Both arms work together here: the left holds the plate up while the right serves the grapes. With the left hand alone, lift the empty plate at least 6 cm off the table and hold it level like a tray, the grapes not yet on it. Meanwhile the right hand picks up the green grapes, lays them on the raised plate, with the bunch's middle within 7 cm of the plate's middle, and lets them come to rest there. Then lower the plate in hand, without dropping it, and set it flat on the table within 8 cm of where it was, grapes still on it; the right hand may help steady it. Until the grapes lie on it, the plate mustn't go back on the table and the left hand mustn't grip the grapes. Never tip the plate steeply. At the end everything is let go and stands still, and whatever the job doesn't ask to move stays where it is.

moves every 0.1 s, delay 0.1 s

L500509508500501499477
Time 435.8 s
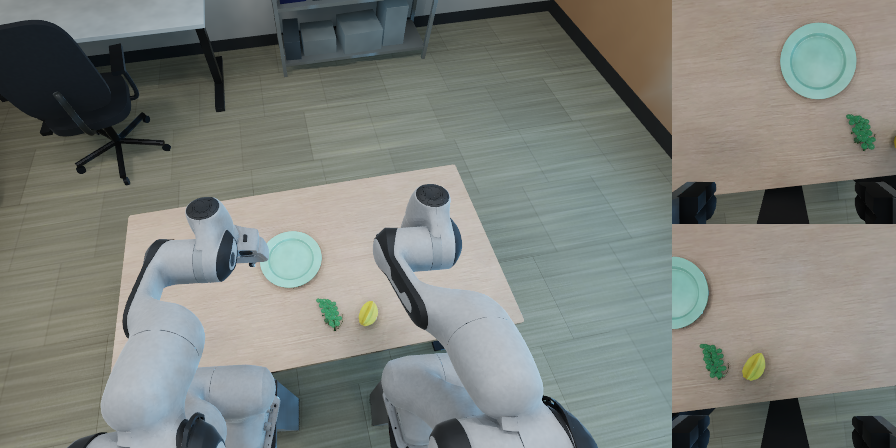C560 R548733356500600501600500505079e556649240 L426737350500600498600500506078e431649236

L500519516500501497477
L499537531500503494490
L499554543499504491511
L500571555498506488500
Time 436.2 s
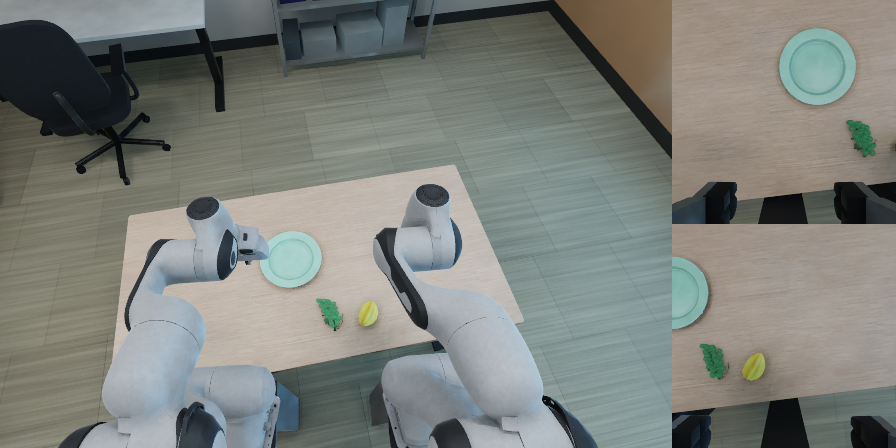C560 R548733356500600501600500505078e556649240 L426741354502600500600498505055e430647243

L500582564497506487500
L500588571496507487500
L499591575496507488500
L498593577496507488500
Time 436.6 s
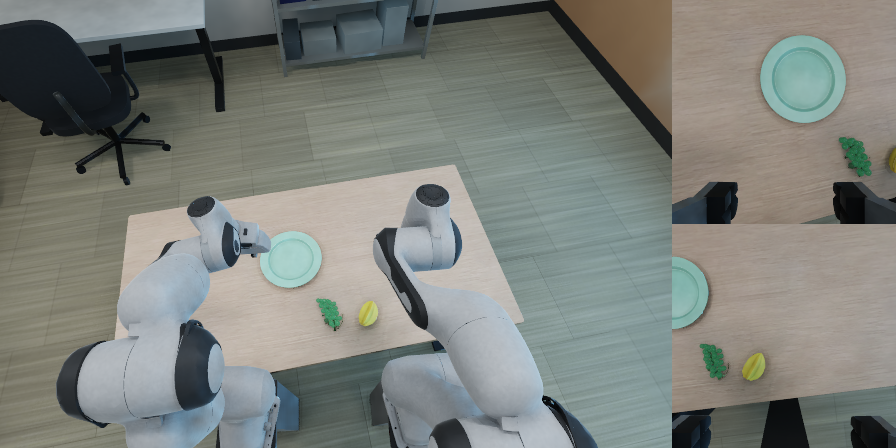C560 R548733356500600501600500505078e556649240 L426760369515599501599485500054e428643271

L497594577497507489500
L497596575498507489500
L497597574499507489500
L497600567500506490500
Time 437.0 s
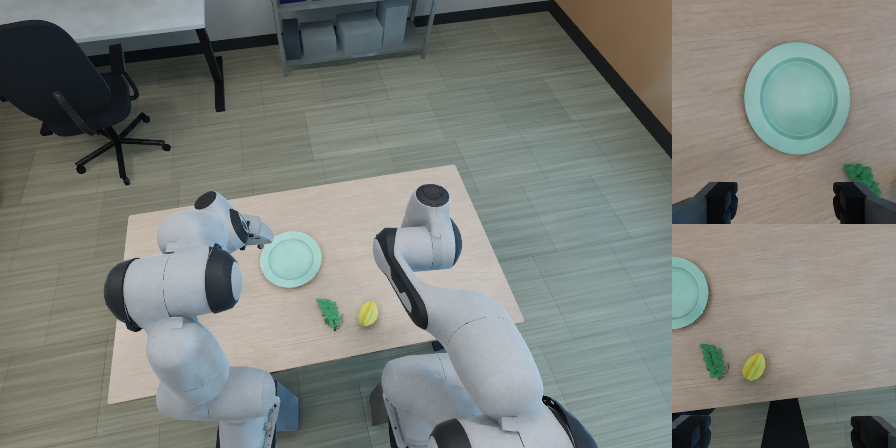C560 R548733356500600501600500505078e556649240 L425784387526597497596474495054e427653306

L498603561500506490500
L499597545501504492500
L500591532501502494500
L501571520502501496500
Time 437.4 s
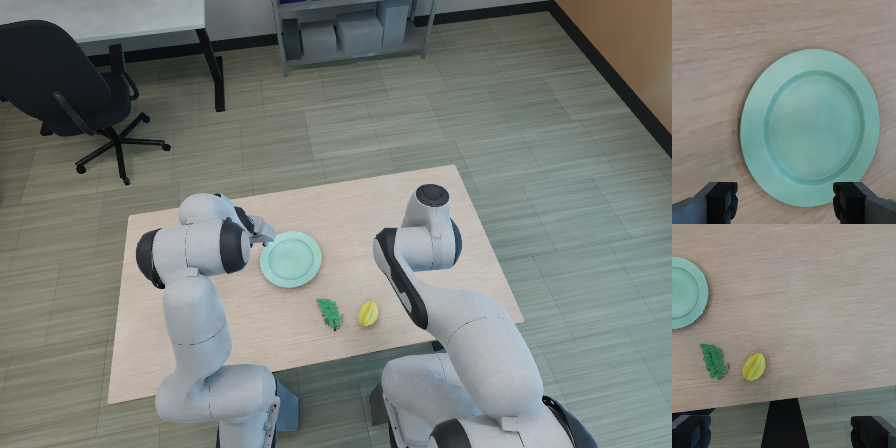C560 R548733356500600501600500505078e556649240 L424810401533594494594467490054e424672330

L501552514502501497500
L502530511502500498500
L501514509
L501506508
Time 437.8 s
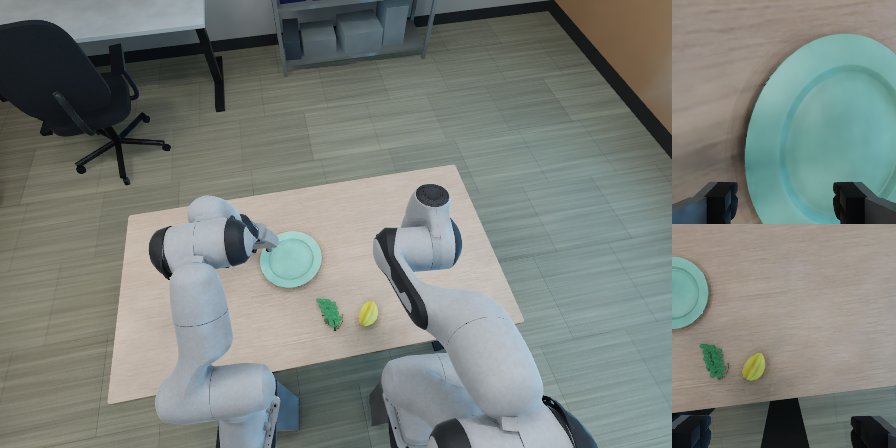C560 R548733356500600501600500505078e556649240 L424825403534594493593465489054e421684339

L501503505
L501503503
L501504502
L501504501
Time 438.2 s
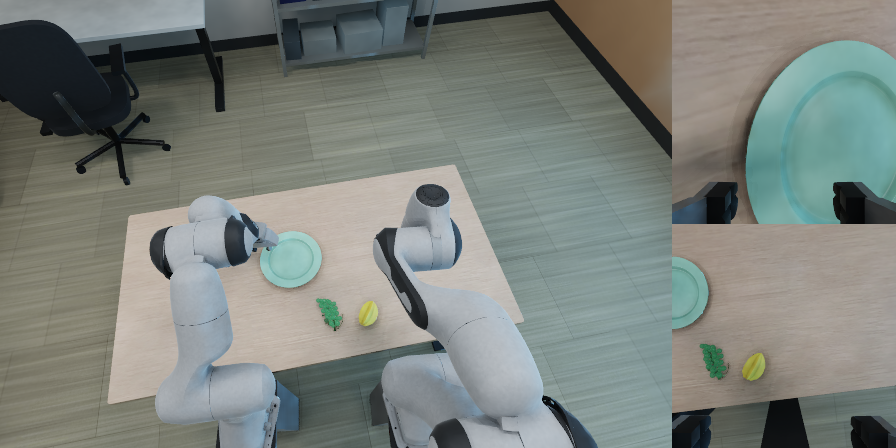C560 R548733356500600501600500505078e556649240 L424826405535594494593465489054e421685339

L500504501
L500503501
L500502501
hold
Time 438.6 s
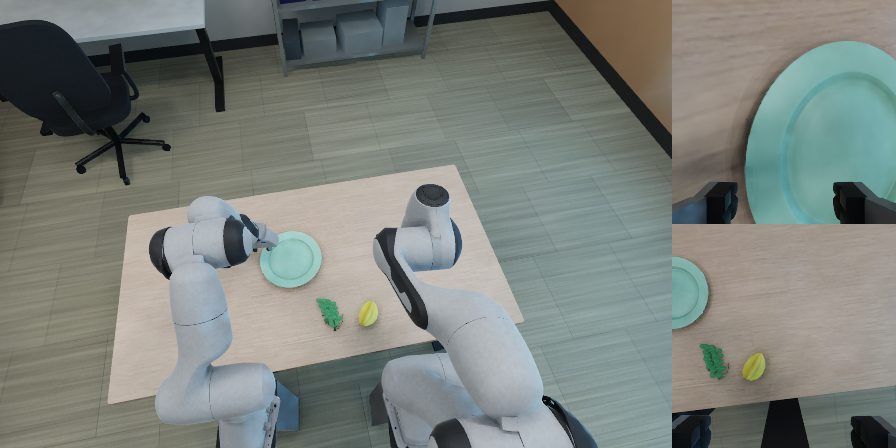C560 R548733356500600501600500505078e556649240 L424827405536593495593464489054e421686340

hold
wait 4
L500505498
L499511497
L499516497
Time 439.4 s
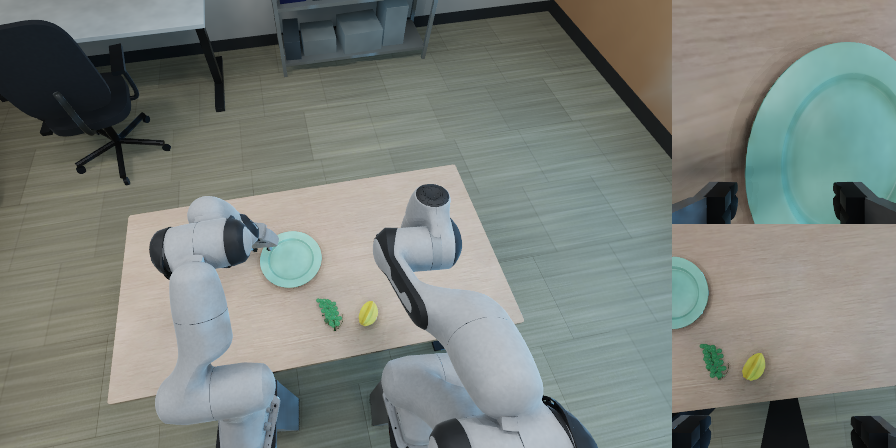C560 R548733356500600501600500505078e556649240 L424827405535593495593464489054e421687340

L499520498
L499521499
L500520501
L500515502
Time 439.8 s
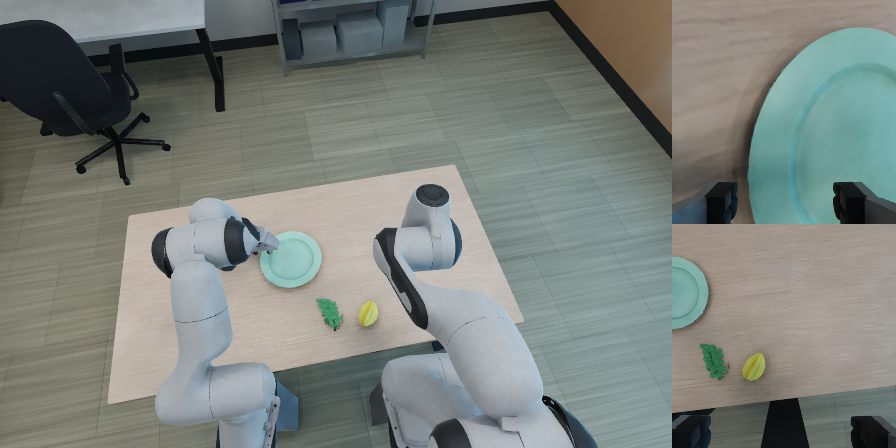C560 R548733356500600501600500505078e556649240 L424832404535593495593464489054e420690341

L500512503
L500510503
L500507503
L500506502
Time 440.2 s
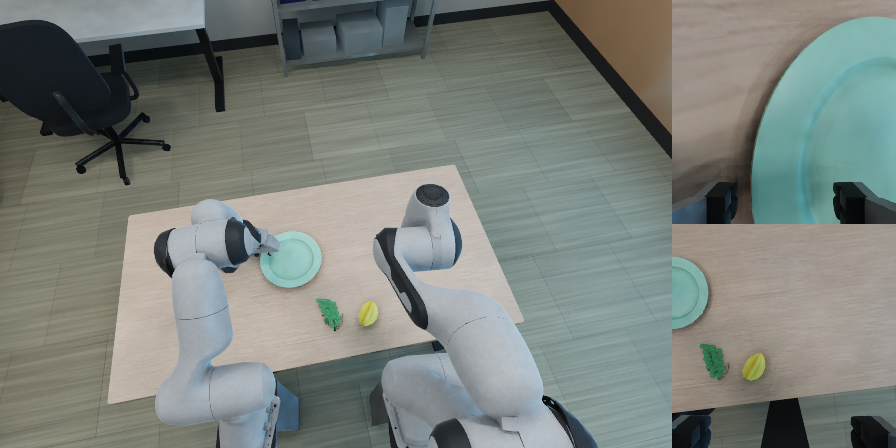C560 R548733356500600501600500505078e556649240 L424836404535593495593464489054e420693343

L500506501
L500505501
L499505501
L499505501
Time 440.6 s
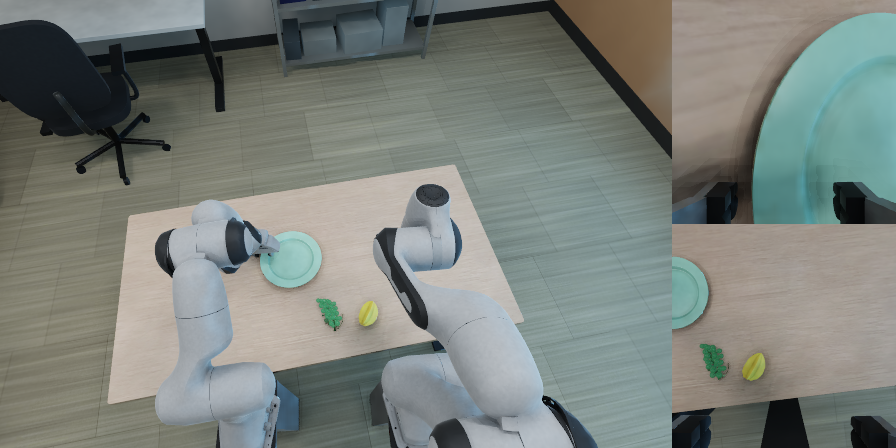C560 R548733356500600501600500505078e556649240 L424837404535593495593464489054e419694343

L499505501
L500505501
L500504501
L500503502
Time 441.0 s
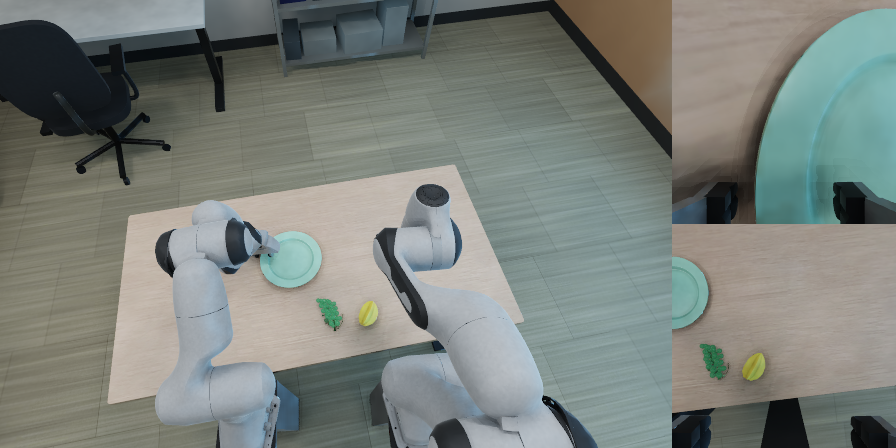C560 R548733356500600501600500505078e556649240 L424838404535593495593464489054e419695343

L500502502
L500502502
L500502502
L500502502
L500502502
L500502502
L500502502
L500502502
L500502502
L500502502
L500502502
L500502502
L500502501501501500493
L500501500501501500493
L501502500500501499491
L500502500
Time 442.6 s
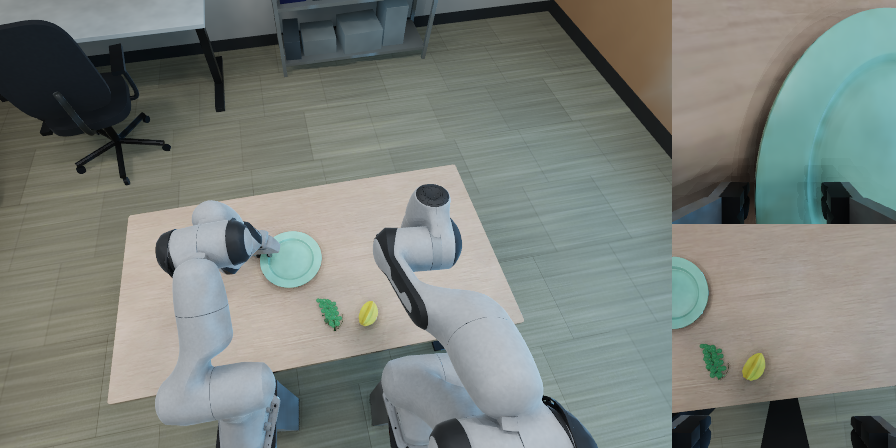C560 R548733356500600501600500505078e556649240 L424838404535593495593464488042e419695344

L500503500500500500489
L500503500
L500503500500500500493
L500504500
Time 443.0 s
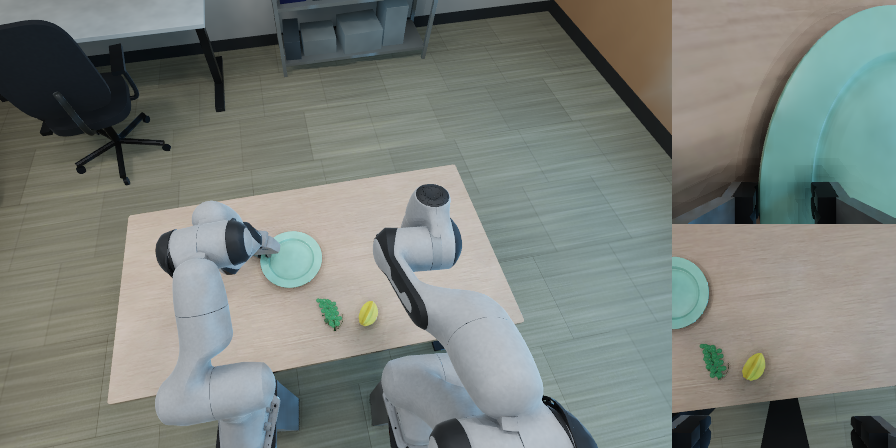C560 R548733356500600501600500505078e556649240 L424839404535593495593464488028e419696344

L500503500
L500504500
L501504500
L501505500
L501505500
L501505500
L501505500500500500471
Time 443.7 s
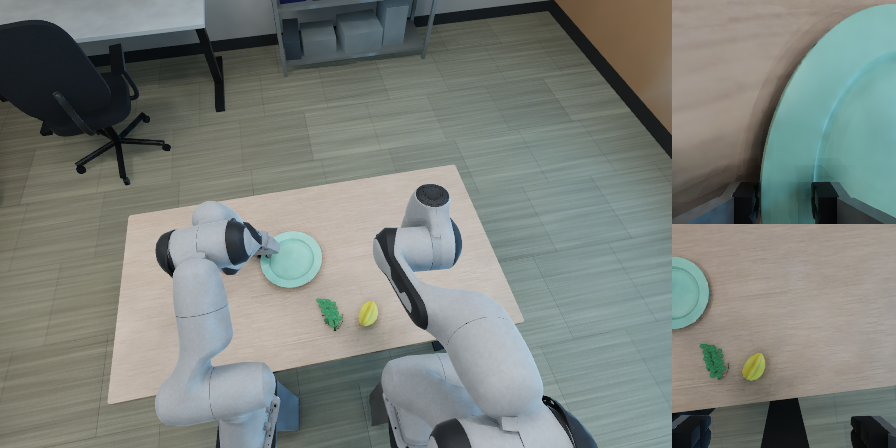C560 R548733356500600501600500505078e556649240 L424839404535593495593464489029e419696344

L501505500500500500471
L501504500500500500479
L500504500500500500479
L500504500500500500479
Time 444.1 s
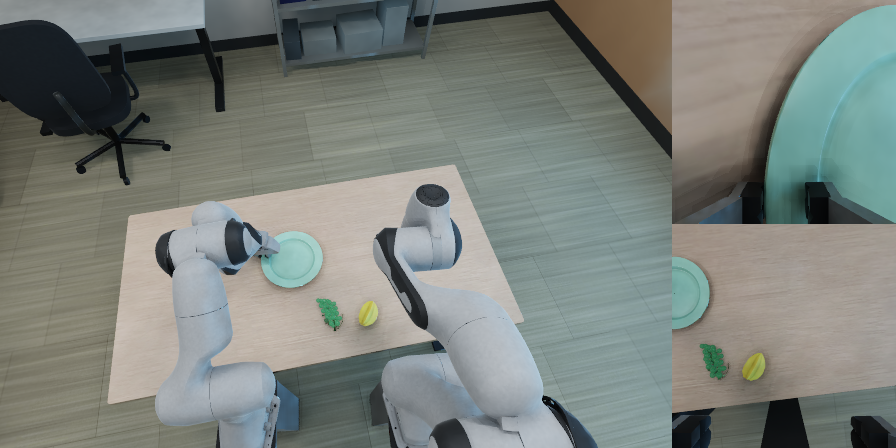C560 R548733356500600501600500505078e556649240 L424840404536593495593464488022e419696344

L500504500
L500504499
L500504499
L500504499
L500504499
L500504499
L500504499
L500504499
L500504499
L500504499
L500504499
L500504499
L500504499
L500503500499500497490
L500502500499500493490
L499501500498500490490
L498499500497501488490
L497493499497501488481
L498488499497501488482
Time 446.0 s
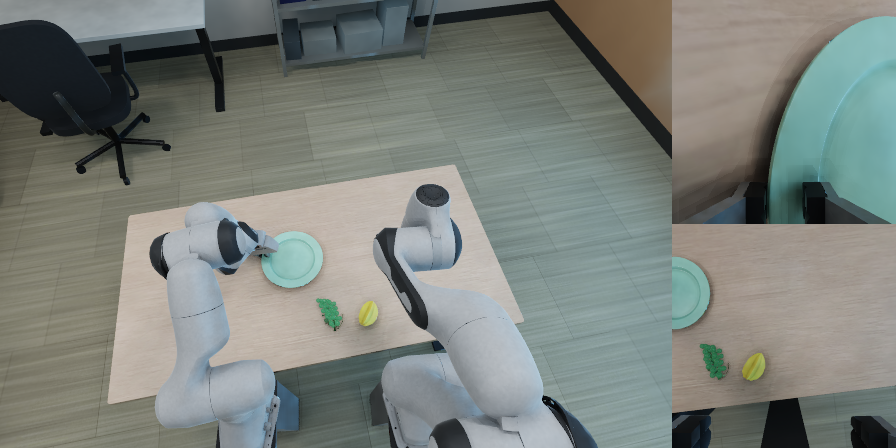C560 R548733356500600501600500505078e556649240 L424839405543590495589456490018e414697343

L498481499497501487483
L498473499497501485484
L496467499497501482485
L494462499497501479486
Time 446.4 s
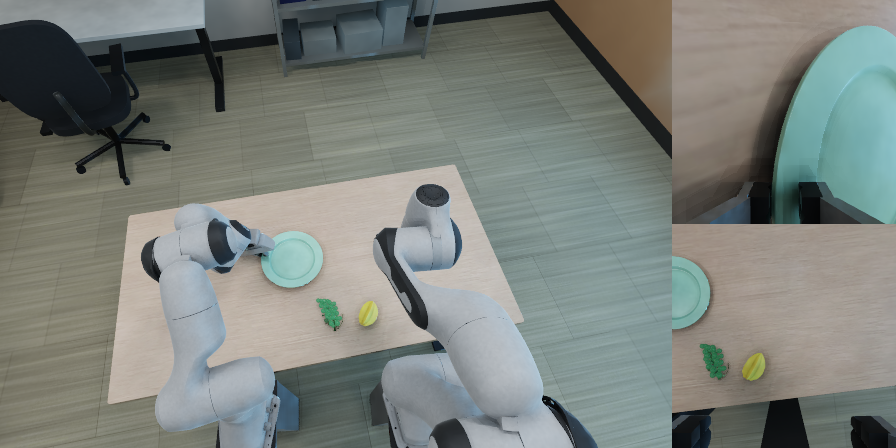C560 R548733356500600501600500505078e556649240 L423837405554584494584446490014e409698342

L493460499496501477488
L492459498496501475489
L493461498497502474490
L494464498499503473492
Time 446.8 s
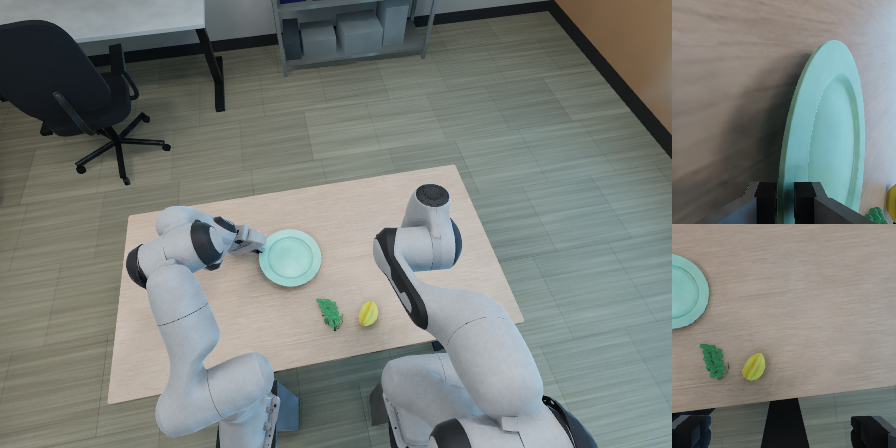C560 R548733356500600501600500505078e556649240 L422829405571570492570429492009e400698340

L497470498501505472493
L499474498502506472493
L501480499503506476494
L502484499504506479494
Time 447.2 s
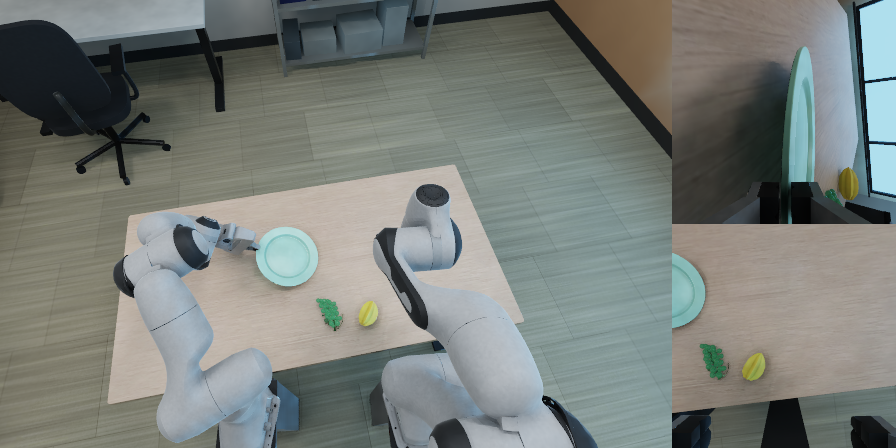C560 R548733356500600501600500505078e556649240 L420822405586551491550414488006e392702337

L502487499502505486495
L502488499501504491495
L502488498499504494495
L502486497499503496495
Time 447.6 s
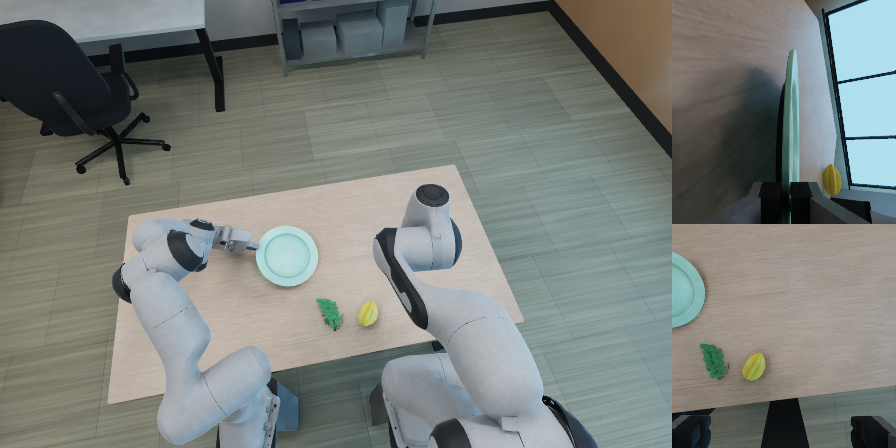C560 R548733356500600501600500505078e556649240 L420822406591540491538409483005e388708336

L501486496498503497495
L500486495498503497495
L499488495498503498495
L499491496
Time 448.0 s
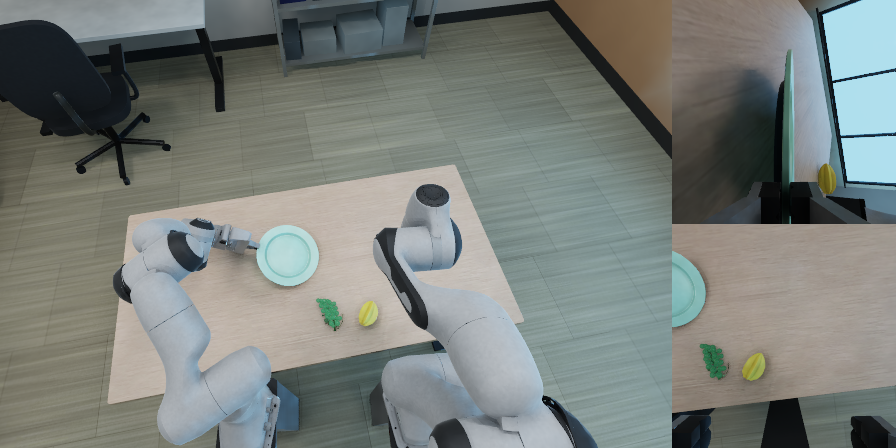C560 R548733356500600501600500505078e556649240 L421821406592537490535408483005e388708337

L498494496
L498495496
L498496496
L499497496
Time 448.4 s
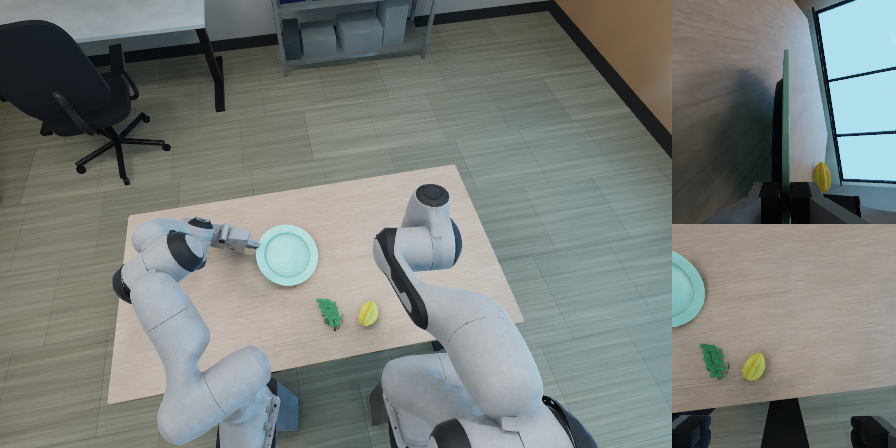C560 R548733356500600501600500505078e556649240 L421819406593536489534408482005e388708336

L500499496
L501500497
L502500497
L502501497
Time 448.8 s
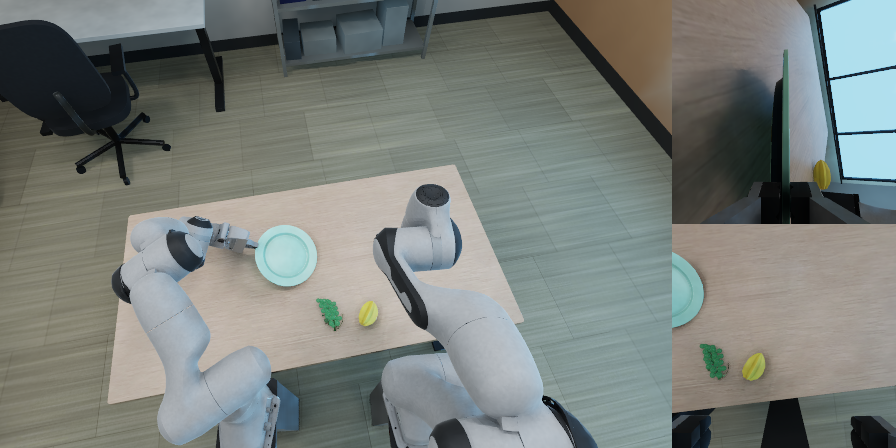C560 R548733356500600501600500505078e556649240 L420819406592537488535408483005e388707336

L501501498
hold
hold
hold
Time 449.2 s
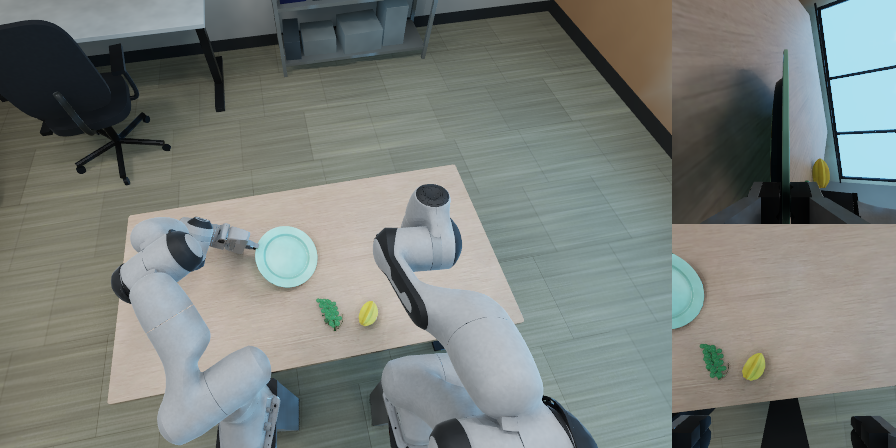C560 R548733356500600501600500505078e556649240 L421819405592537488534408484005e388707336

L501499501504498499514
L501499501506497497507
L503499501510493496507
L505500502513490495495
L506500503515486494500
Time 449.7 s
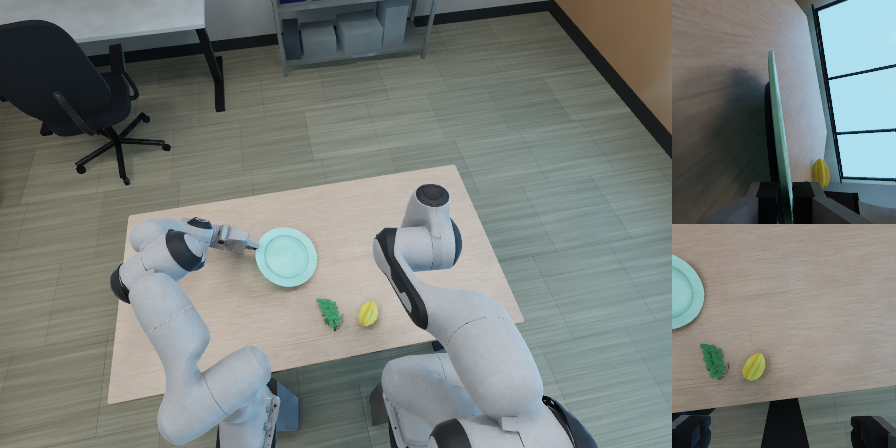C560 R548733356500600501600500505078e556649240 L421818404593536490534408481009e387706336

L507500502516483493500
L507500502515481493500
L507499502513480493500
L506498502511479494500
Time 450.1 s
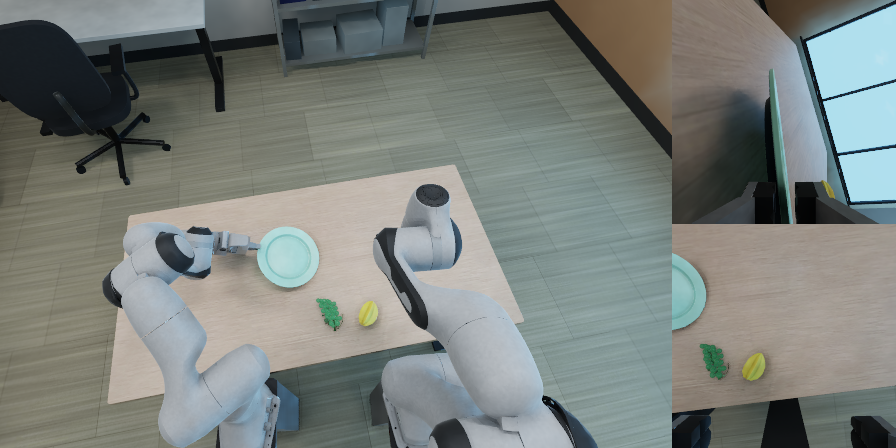C560 R548733356500600501600500505078e556649240 L423819405595530506531408475011e384705333

L506498503510479495500
L506497503509480495500
L506497503509481496500
L505497504507484497500
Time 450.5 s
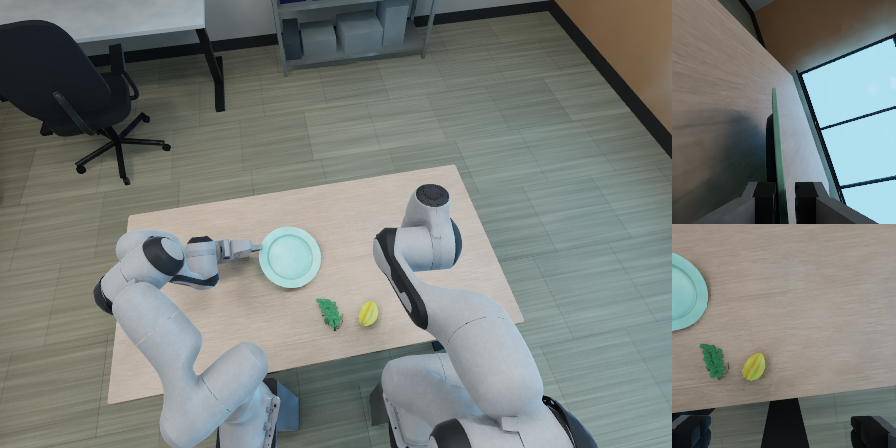C560 R548733356500600501600500505078e556649240 L425818404594523525530408473011e380704329

L505497504506487498500
L504498505500488500490
L503498505494489502490
L502498505494491502495
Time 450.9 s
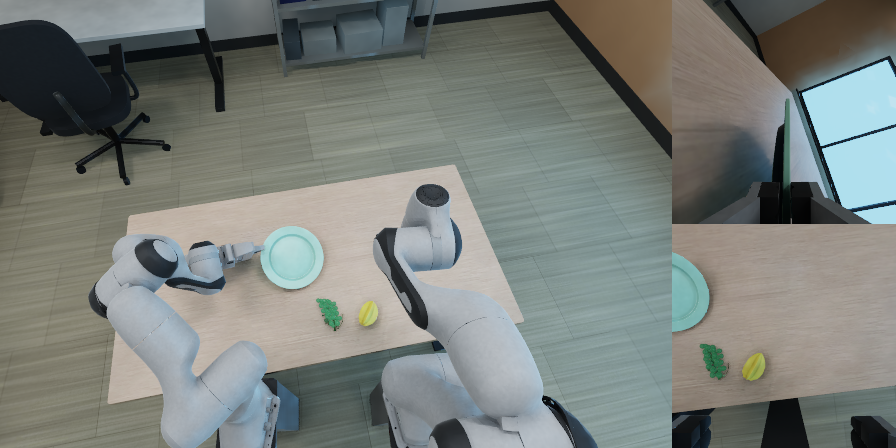C560 R548733356500600501600500505078e556649240 L427818404592520535530408474006e377704327

L501496506496494501495
L500496507498495501495
L499497507499496500495
L499497508499496500495
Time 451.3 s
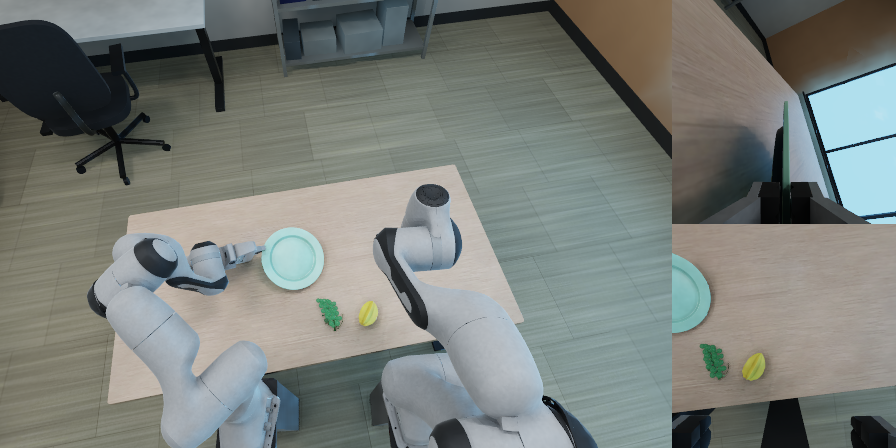C560 R548733356500600501600500505078e556649240 L427818403590523537533408479006e378702327

L499498508499496500495
L499498507499497500495
L499498505
L499499502
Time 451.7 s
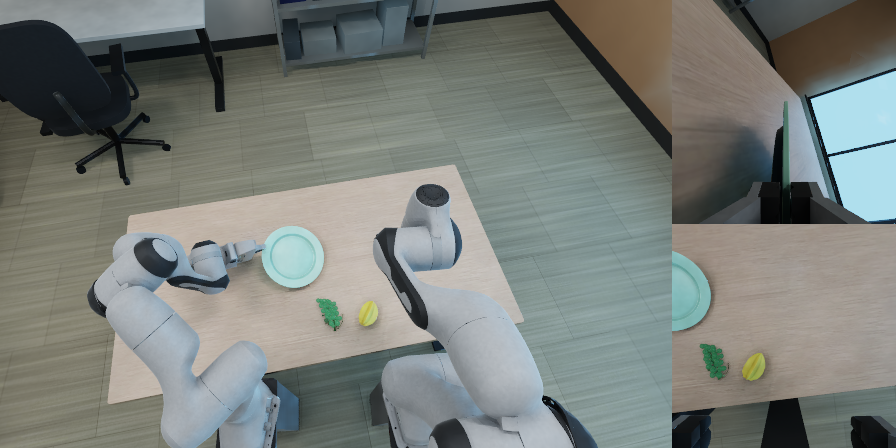C560 R548733356500600501600500505078e556649240 L427818405589524539533408481006e378701327

hold
hold
hold
hold
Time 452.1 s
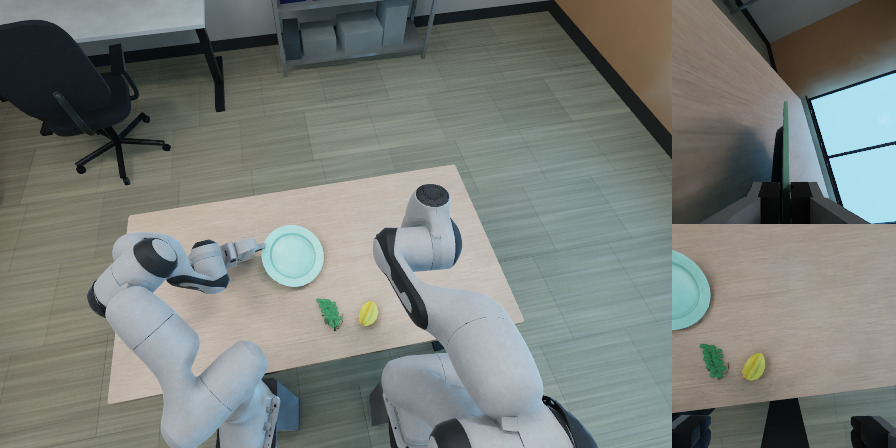C560 R548733356500600501600500505078e556649240 L427818405589524540534408482006e378701327

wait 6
R492509498500499500500 L499499501499499499495
R485519495500498500500 L498498501498499498495
R470537491500496500500 L496495502496498496495
R457553487500494500500 L495493502494498495495
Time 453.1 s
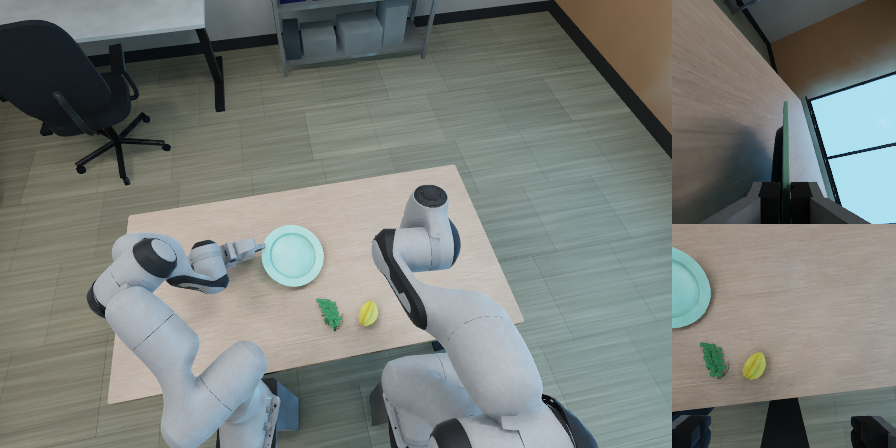C560 R547735355500600501600499507078e556649241 L427817405588524540533407483006e378701327

R446568483500493500500 L493490503493498493495
R440577481500492500500 L492487504492498491495
R437582480500492500500 L492485504492498490495
R437584479499493501500 L491484504493498489495
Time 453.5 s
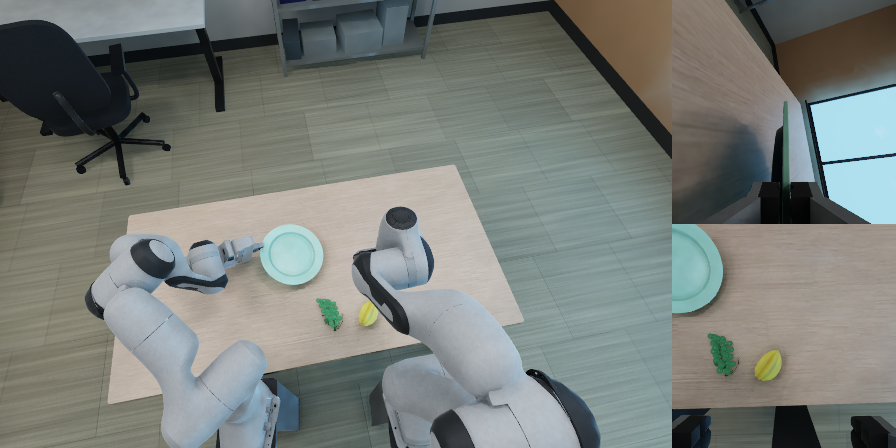C560 R532752351501600501599499516078e556647248 L426816406588522541528404491006e377701326

R437585480499493501500 L491485504494499488495
R437586481498493501500 L491487504496500487495
R438589482498493500500 L492489504497501486495
R438591483497493501500 L492492504498501486495
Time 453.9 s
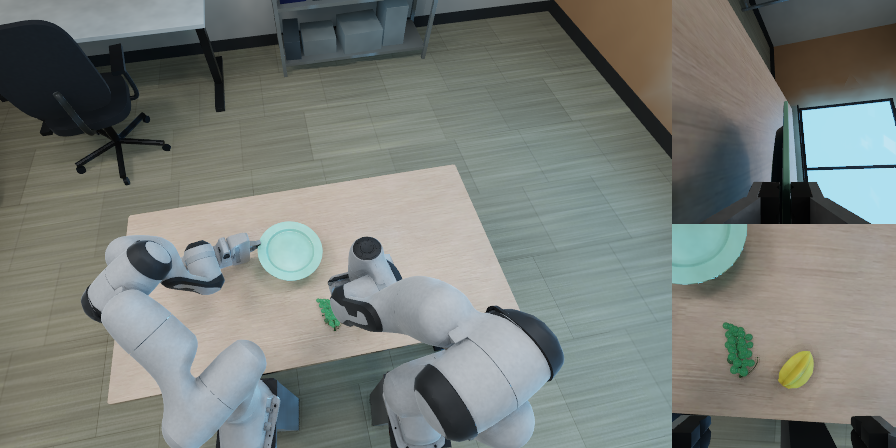C560 R514775345501600503597498525078e550643270 L424812406589516542518402498006e375701325

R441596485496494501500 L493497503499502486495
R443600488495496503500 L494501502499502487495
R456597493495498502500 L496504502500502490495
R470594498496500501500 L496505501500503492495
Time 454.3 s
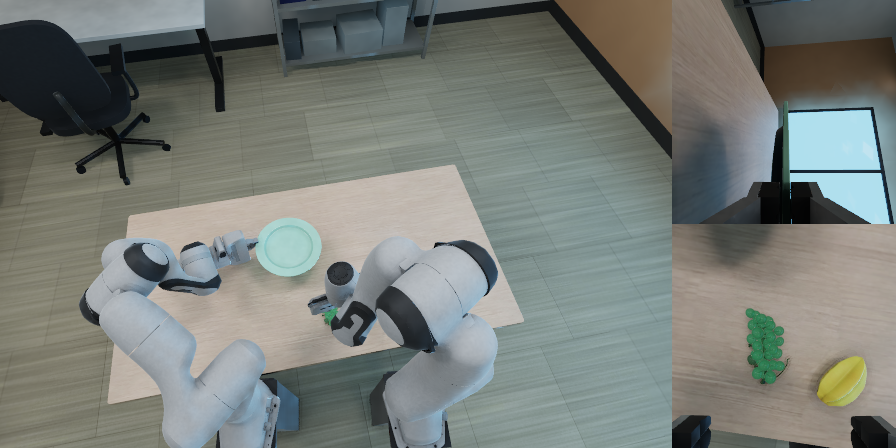C560 R498798338500600502594499533078e536650300 L422809407590507543508400500006e374702324

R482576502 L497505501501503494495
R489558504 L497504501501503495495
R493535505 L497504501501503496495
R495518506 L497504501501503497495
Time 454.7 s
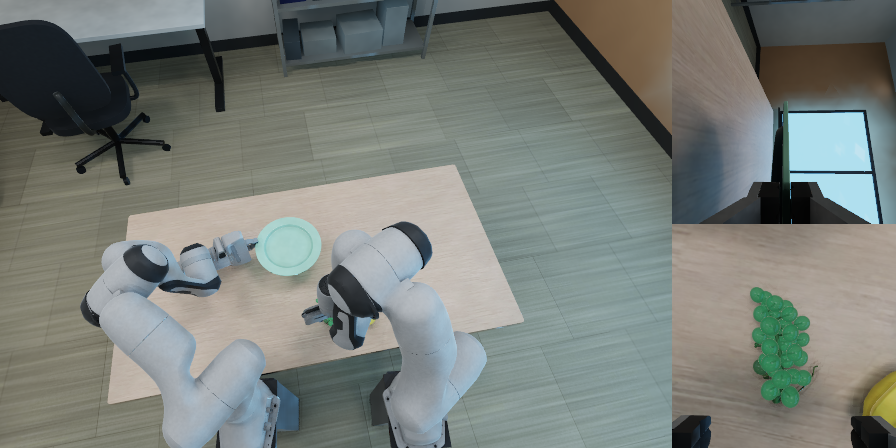C560 R493817337500600499594500533078e518665316 L422810407590504543504400501006e373704324

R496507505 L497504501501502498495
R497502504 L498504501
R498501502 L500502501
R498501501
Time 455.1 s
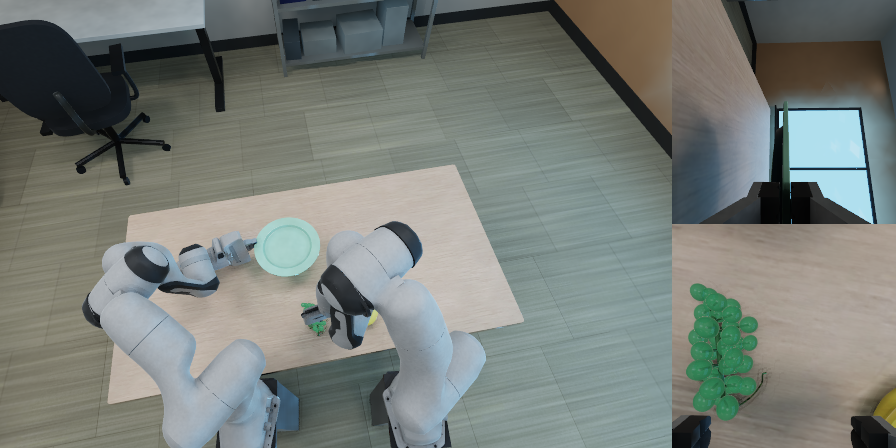C560 R493822338501600499594500533078e515669319 L421810407591501542502400500006e372707324

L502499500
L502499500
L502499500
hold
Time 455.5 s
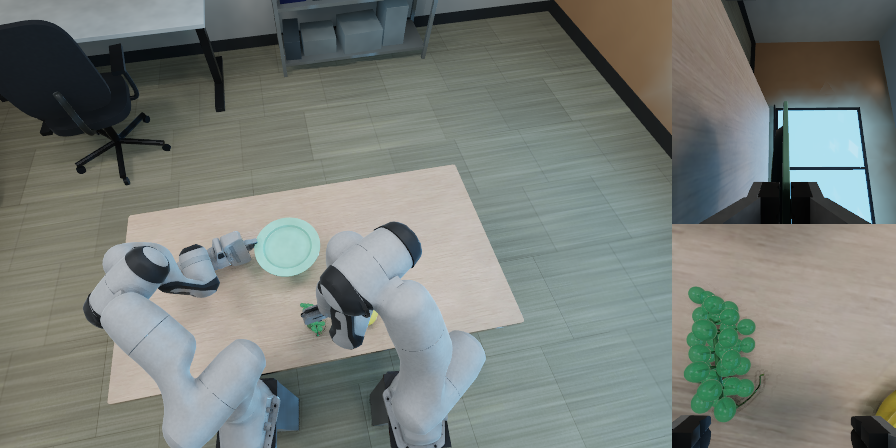C560 R492822338500600500594500533078e514669319 L421811407591500541501400499006e372708324

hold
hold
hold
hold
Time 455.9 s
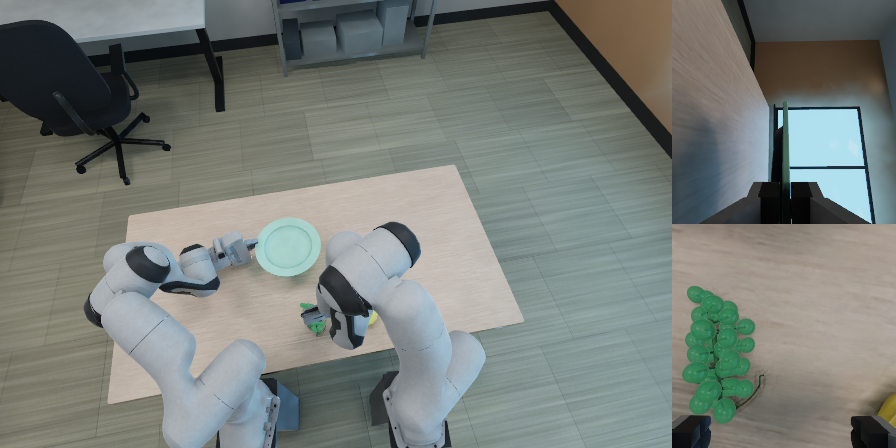C560 R492822338500600500594500533078e514669319 L422811407591500541501400499006e372708324

hold
R495499501
R489499503500501500500
R478499506500503500500
R469499508500505499500
R464502510500506498500
R462504511499506497500
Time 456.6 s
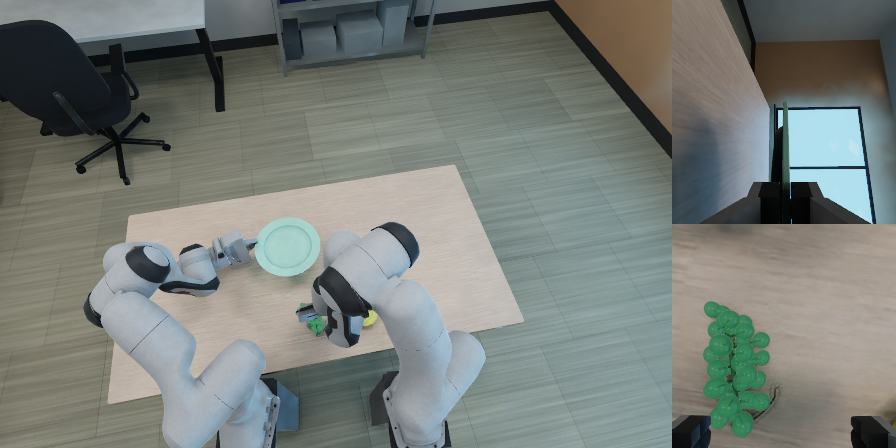C560 R486821340498600501595502531078e513670319 L421811407591501541501400499006e372707324

R466514510499505497500
R470523508498505498500
R481533505498504498500
R488541502498503497500
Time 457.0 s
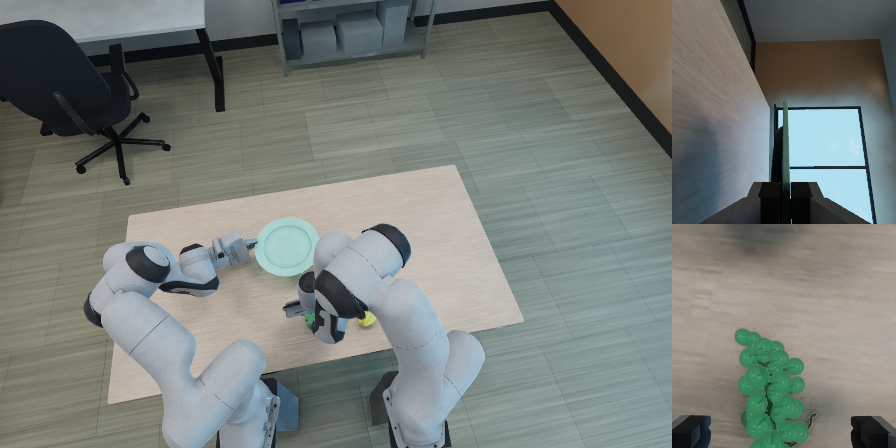C560 R477823343498600502596501527078e511672319 L421811407591501541501400499006e373707324

R494541501498503497500
R496538501
R497530502
R498524503
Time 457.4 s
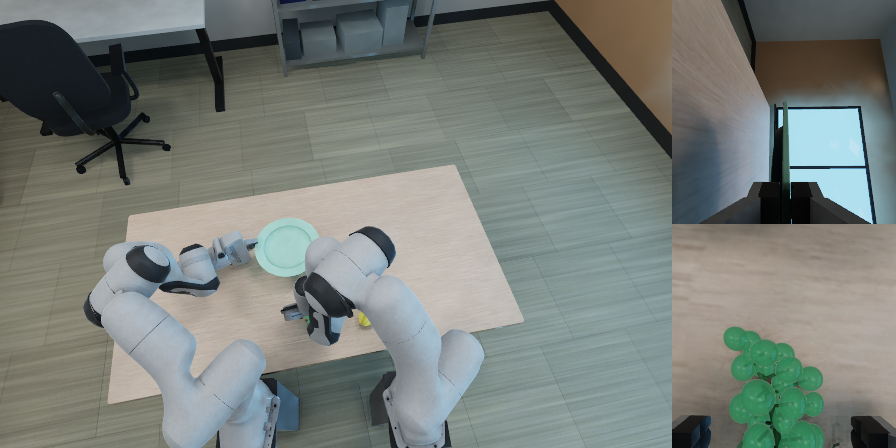C560 R475834343501600500597499525078e504682322 L422811407591501541501400499006e373707324

R498516503
R498511502
R497506502
R497503501
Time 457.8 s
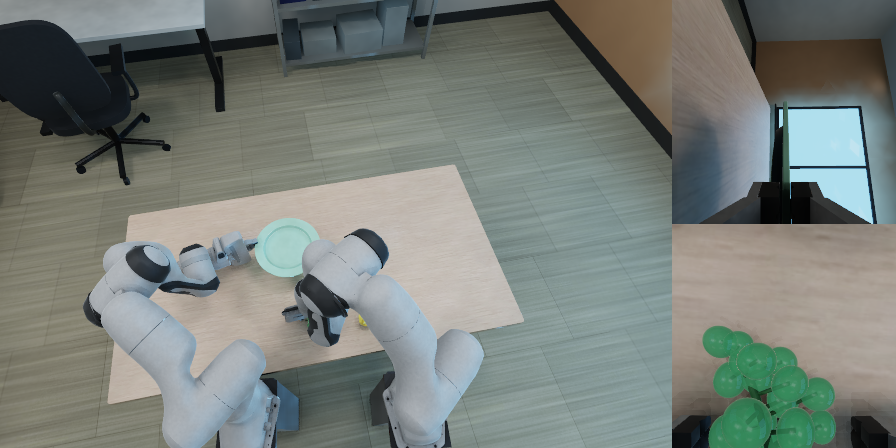C560 R475839343501600500597499525078e502687324 L422811407591501541502400499006e373707324

R498501501501501501495
R498500501501501501495
R499500501500501500494
R500500500500501500494
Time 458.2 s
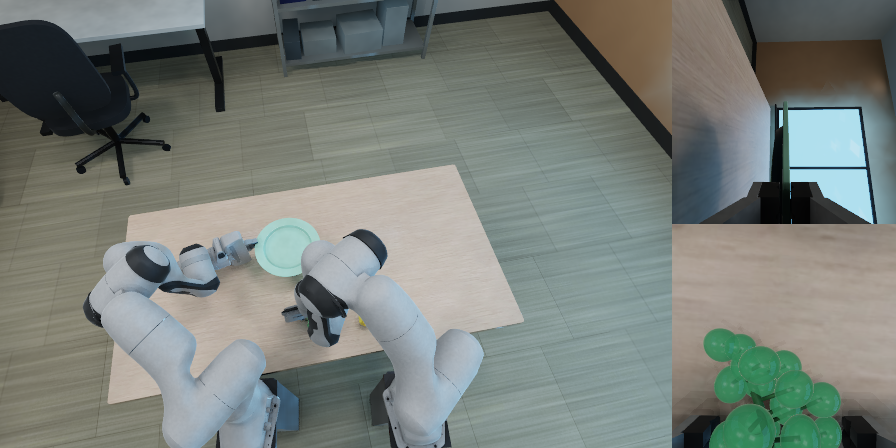C560 R474840344500600500597500525069e501688324 L422811407591501541502400500006e373707324

R500499500500501500494
R500499500500500500494
R500499499500499500494
R500499499500499500494
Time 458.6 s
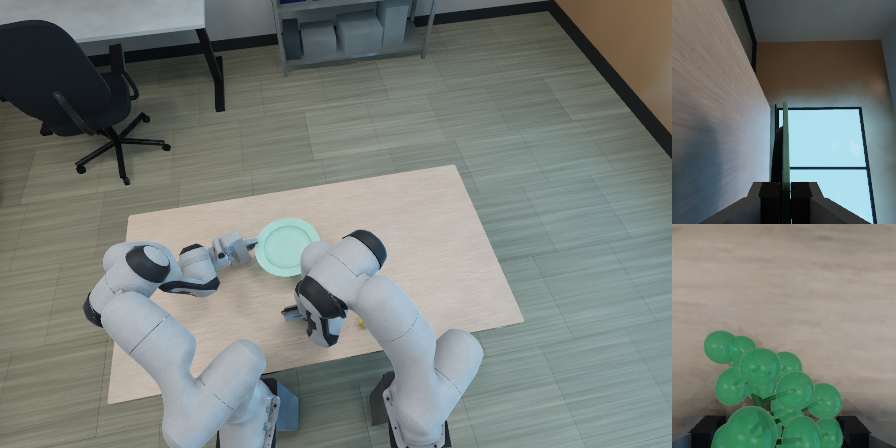C560 R474840344500600501597499523058e501688323 L422811407591501541502400500006e373707324

R500499500500499500494
R501499500500499500495
R501499500500499500495
R501499500500499500507
